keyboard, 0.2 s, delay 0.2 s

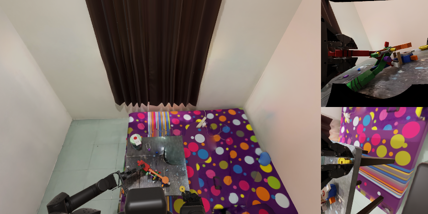R 204 1317 292, -16 87 47, -95 -1 -31, 15. L -103 1234 460, 84 16 52, -30 94 18, 25. Camera 1335, 2 76 65, 100 -2 0

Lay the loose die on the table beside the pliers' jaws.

R> d10 r46 w21 i4 e1 l8 x15 L> a9 r15 s5 k7 e1 l2
